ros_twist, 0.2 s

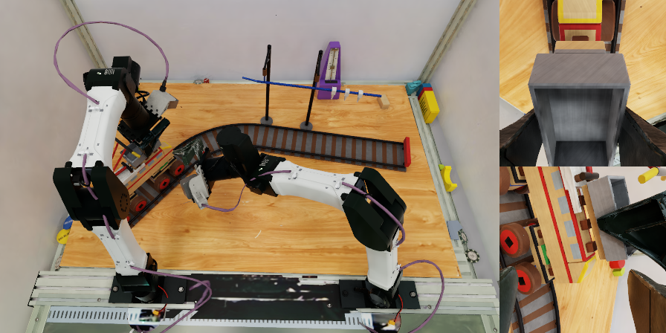R 261 211 208, -1 96 -26, 51 23 83, 80. L 337 326 196, 15 -10 -98, -63 -78 -2, 52. Camera -178 10 953, 51 3 -86, 2 -100 -2

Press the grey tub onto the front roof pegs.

right_twist: {linear: {x: 0.000, y: 0.000, z: 0.000}, angular: {x: 0.00, y: 0.00, z: 0.00}}
right_gripper: {position: 0.080}
left_twist: {linear: {x: 0.005, y: 0.000, z: -0.023}, angular: {x: 0.01, y: 0.07, z: 0.00}}
left_gripper: {position: 0.039}
